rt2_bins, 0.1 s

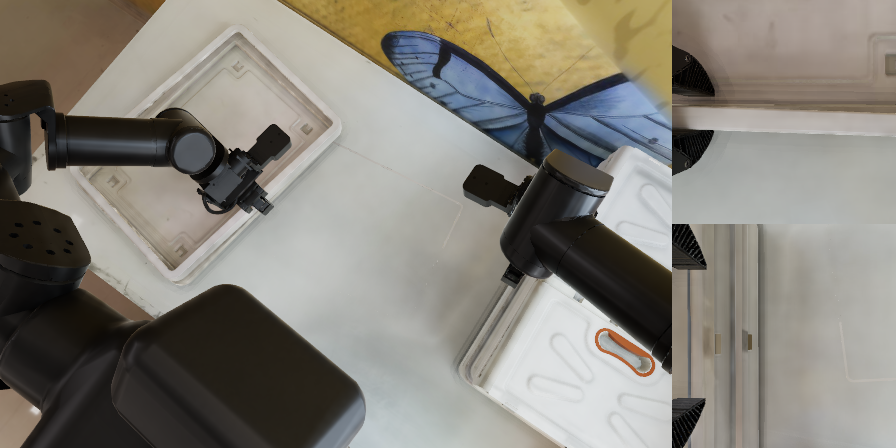R 439 -235 225, 0 -22 -98, 100 -2 1, 105. L 281 255 35, 11 -5 -99, -18 -98 3, 27. Camera 147 -29 1157, 16 10 -98, 55 -83 0

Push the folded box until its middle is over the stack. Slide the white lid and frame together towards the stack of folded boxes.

0 128 128 128 128 128 128 1 127 119 129 127 129 123 255
